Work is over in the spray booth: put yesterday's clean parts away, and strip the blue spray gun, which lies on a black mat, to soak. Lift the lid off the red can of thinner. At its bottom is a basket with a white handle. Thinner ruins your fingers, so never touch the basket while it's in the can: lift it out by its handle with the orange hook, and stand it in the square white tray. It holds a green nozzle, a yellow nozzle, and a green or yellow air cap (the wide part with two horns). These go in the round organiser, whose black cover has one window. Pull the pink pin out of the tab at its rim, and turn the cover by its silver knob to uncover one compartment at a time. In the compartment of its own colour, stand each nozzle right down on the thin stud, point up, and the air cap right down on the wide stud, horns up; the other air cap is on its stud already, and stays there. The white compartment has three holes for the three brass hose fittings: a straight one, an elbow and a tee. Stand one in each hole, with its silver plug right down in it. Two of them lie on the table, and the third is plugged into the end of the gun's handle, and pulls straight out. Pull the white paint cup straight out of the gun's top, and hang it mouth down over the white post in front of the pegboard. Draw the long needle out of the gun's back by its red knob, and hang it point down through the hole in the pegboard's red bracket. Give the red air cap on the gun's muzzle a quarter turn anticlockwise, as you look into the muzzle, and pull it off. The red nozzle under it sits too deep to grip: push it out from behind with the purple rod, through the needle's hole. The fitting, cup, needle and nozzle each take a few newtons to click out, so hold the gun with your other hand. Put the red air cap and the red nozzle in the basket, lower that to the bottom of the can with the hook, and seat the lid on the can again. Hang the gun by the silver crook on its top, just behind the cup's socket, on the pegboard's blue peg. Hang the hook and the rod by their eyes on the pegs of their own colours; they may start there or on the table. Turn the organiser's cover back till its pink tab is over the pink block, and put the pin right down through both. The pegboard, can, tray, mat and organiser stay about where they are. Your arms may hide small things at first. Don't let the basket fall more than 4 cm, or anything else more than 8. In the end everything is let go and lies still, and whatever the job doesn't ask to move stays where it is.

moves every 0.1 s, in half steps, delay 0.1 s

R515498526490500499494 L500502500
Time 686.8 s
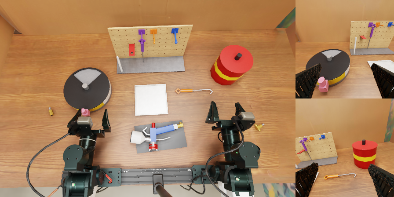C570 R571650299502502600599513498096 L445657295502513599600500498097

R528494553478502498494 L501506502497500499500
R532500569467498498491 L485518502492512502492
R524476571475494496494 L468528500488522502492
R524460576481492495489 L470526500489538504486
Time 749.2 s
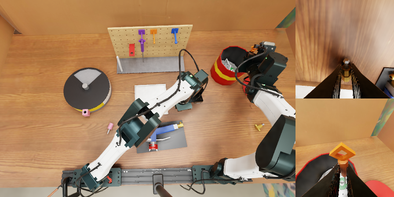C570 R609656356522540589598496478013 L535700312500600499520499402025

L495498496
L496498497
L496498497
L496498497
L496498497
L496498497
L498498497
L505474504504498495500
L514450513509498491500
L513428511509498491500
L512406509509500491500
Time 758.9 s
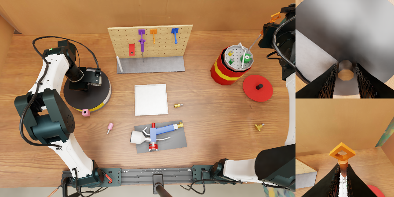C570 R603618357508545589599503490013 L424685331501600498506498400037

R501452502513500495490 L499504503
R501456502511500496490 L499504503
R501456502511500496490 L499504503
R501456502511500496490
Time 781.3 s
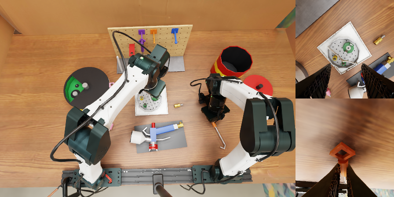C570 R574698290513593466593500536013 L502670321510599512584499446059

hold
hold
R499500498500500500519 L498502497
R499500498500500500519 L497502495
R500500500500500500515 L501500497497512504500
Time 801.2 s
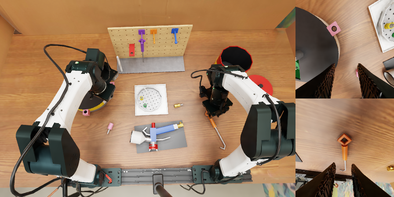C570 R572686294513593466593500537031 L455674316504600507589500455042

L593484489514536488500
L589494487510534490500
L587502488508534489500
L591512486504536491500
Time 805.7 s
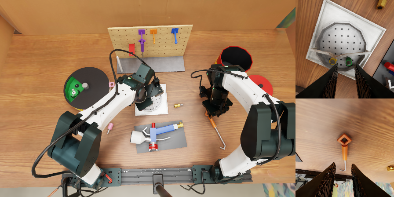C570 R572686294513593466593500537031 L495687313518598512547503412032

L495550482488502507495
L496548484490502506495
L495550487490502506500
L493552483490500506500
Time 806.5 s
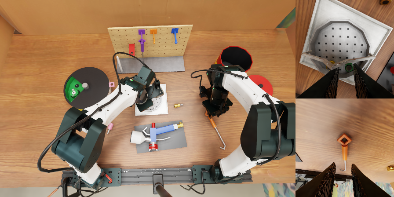C570 R572686294513593466593500537031 L495691313517598512546503411028

L493532483490500506500
L493532483490500506500
L494526485491500505500
L494516490495500503500
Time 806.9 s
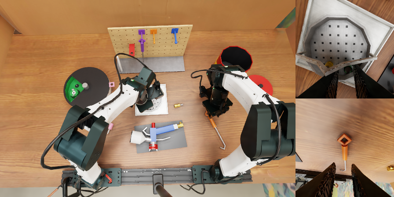C570 R572686294513593466593500537031 L495694312516598509545501411028

L497506495
L499504498
hold
hold
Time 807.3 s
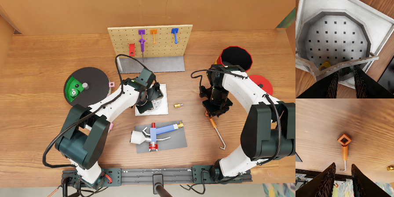C570 R572686294513593466593500537031 L495695311515599507545500411028

hold
hold
hold
L500500500500500500472
L500498500500500500472
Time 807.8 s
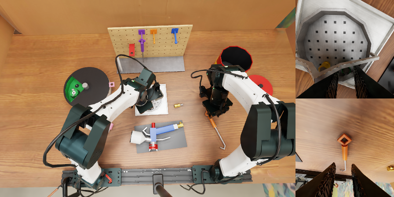C570 R572686294513593466593500537031 L495695311515599507545500411021

L500500500500500500486
L500500500500500500486
L500500500500500500486
L503478514505498497490
L506458527510498494490
L503438526512498493490
L503420526512498493490
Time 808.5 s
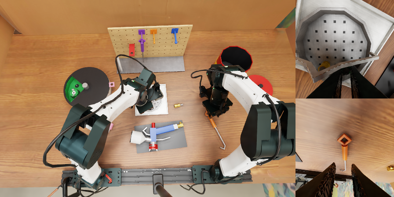C570 R572686294513593466593500537031 L494695311514599506545499411015

L506394527516498491490
L508374530519498489490
L505366529519498489490
L503366526519498489490
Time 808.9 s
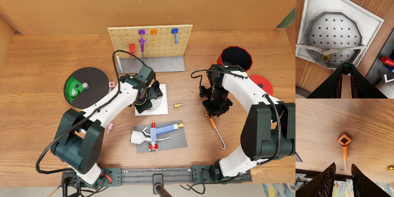C570 R572686294513593466593500537031 L493686309513599504545498411015

L473398526516496491490
L444426527512494493490
L427448525509492495490
L425444533513494495490
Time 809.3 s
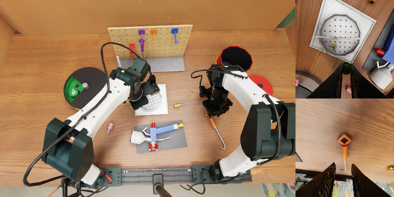C570 R572686294513593466593500537031 L488677310514599505548498412015

L430434539518496492490
L445434537518498492490
L440438536518498495490
L433440535516496496490
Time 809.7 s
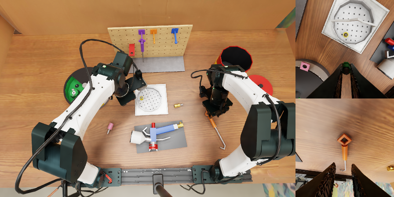C570 R572686294513593466593500537031 L476673313514599506552498414015

L443442534518496495490
L444454536516496496490
L443464534510498497490
L431464536510496497490
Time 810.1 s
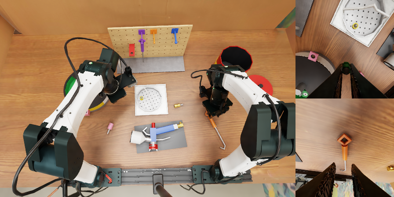C570 R572686294513593466593500537031 L467672315513599507555498416015

L427464538511494499490
L427470537511494499490
L426474535509494500490
L420476538508494498490
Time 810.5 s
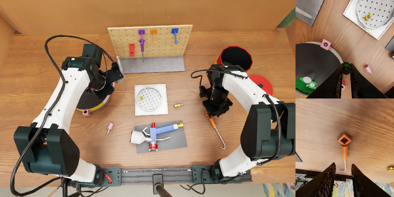C570 R572686294513593466593500537031 L455670319513599508559499419015

L416476538508494498490
L419476539509494500490
L417478540509492500490
L415480541509492500490
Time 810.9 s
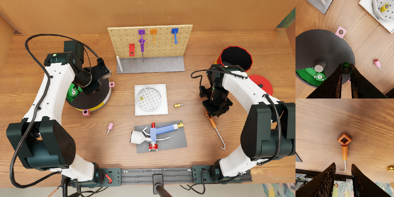C570 R572686294513593466593500537031 L442669323513599509564499423015

L410484539509490500490
L437484531509494500490
L437486531509492500490
L431490536507490501490
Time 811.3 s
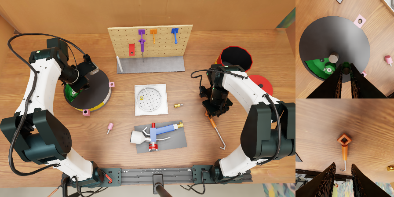C570 R572686294513593466593500537031 L430670326512599510568499427015

L412494540507486501490
L433492531507490501490
L436498533508490502490
L436502541510488501490
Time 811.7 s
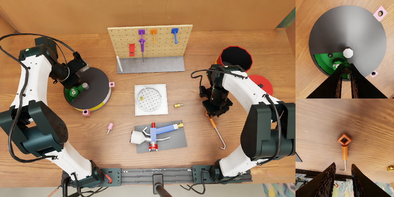C570 R572686294513593466593500537031 L420672330512599511573499431015

L421512547510484501490
L434508537508486502490
L456518527507488501490
L472524520505490502490
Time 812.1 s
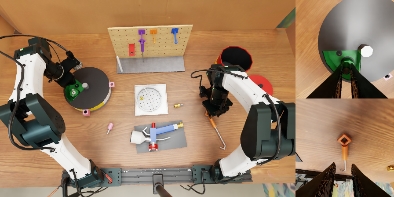C570 R572686294513593466593500537031 L411677334512599511577498436015

L475530516504490500490
L478538506499488498490
L481534499496488497490
L486528496499490498490
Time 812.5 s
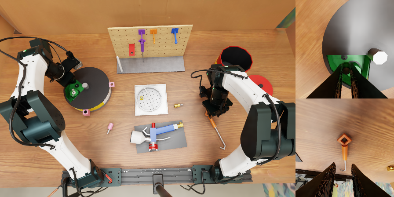C570 R572686294513593466593500537031 L409682337511599513578500438015

L487522498500492500490
L489520497
L488518500
L490520499
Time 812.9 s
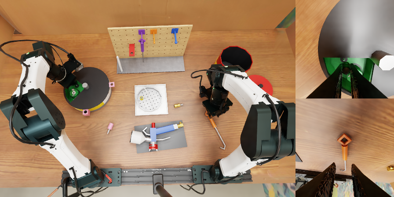C570 R572686294513593466593500537031 L409685337511599513579499439015

L490522499
L492520498
L490514499
L492508498
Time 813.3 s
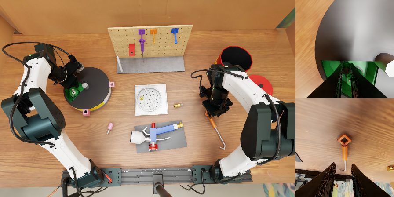C570 R572686294513593466593500537031 L409688337511599513580499439015

L490504499
L490502499
L491502500
L491502500
L491502500
L492502498
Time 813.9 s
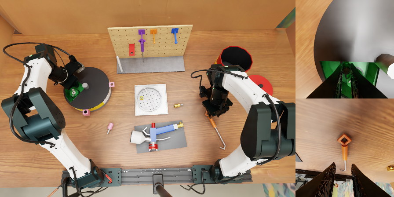C570 R572686294513593466593500537031 L409689337511599513580499440015

L492502498
L495502498
hold
hold
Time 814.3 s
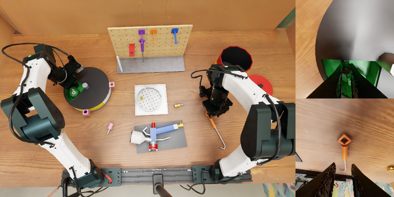C570 R572686294513593466593500537031 L408689337511599513581499441015

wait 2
L499502503
L499504503500502500490
L499504503
L497500504
L498496505
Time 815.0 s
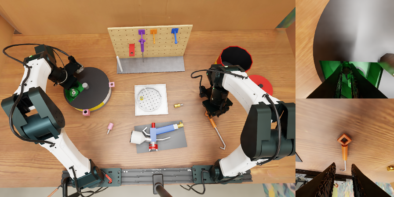C570 R572686294513593466593500537031 L408690337511599512581498441015

L498496505
L498496505
L498494505
L498494505
L498494505
L498494505
L498494505
L498494505
L499496503
hold
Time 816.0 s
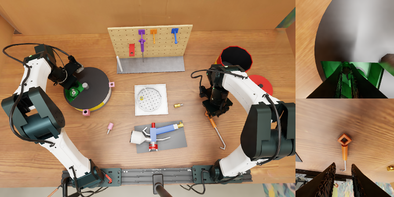C570 R572686294513593466593500537031 L408690337511599513580499441015

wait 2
L502504499
L501510497499500498490
L503512496
L502518495496500497490
L503524494494500497490
L503522494494500497490
L502514495
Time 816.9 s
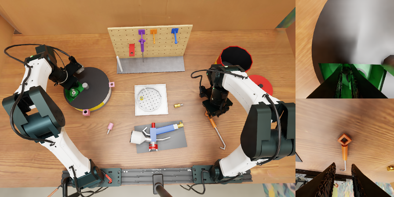C570 R572686294513593466593500537031 L408692337511599512580498440015

L502508495
L502506495
L502506495
L502506495
L503506496
L503506496
L501506497
L503504496
L501504497
L501504497
L501504497
L501504497
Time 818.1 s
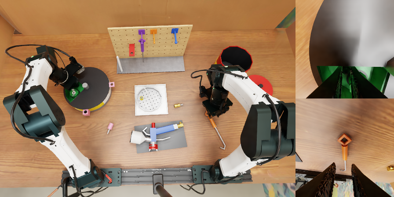C570 R572686294513593466593500537031 L408693337512599511580497440015

L501502497
L501502497
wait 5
L501502497500500500517
L501502497500500500517
L501502497500500500514
hold
hold
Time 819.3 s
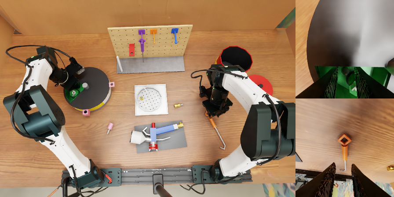C570 R572686294513593466593500537031 L408693337512599510580496441030

hold
L504482503504500503500
L505468504506502503500
L502454503509500504500
L499440503510500506500
L497422502515500506500
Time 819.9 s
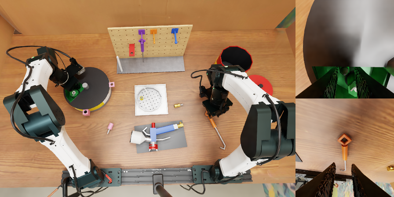C570 R572686294513593466593500537031 L409693336513599510580496441030

L496406505518500508500
L494396506521498509500
L495392503522498511500
L517388506514502513506
